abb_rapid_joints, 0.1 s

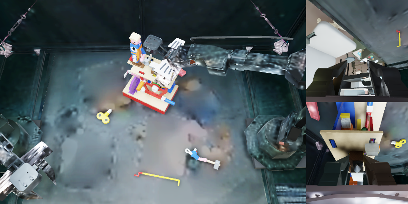R joints -25 3 16 -7 39 9, 206 -54 170, 30 45 -84, -87 48 -5, 25. L joints -41 -35 40 0 46 -2, -193 243 240, -42 -47 -78, 77 -64 -2, 40. Camera -313 -21 961, 45 -1 -89, -1 -100 1
T_ROB_R: MoveAbsJ [-25.2,2.5,16.3,-7.3,38.7,8.6], vmax, fine, tool0;
T_ROB_R: g_MoveTo 25.0;
T_ROB_L: MoveAbsJ [-41.0,-35.2,40.5,-0.2,45.6,-1.8], vmax, fine, tool0;
T_ROB_L: g_MoveTo 39.7;

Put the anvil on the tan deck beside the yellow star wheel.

T_ROB_R: MoveAbsJ [-24.9,3.4,16.4,-8.1,38.9,10.4], vmax, fine, tool0;
T_ROB_R: g_MoveTo 0.0;
T_ROB_L: g_MoveTo 39.2;
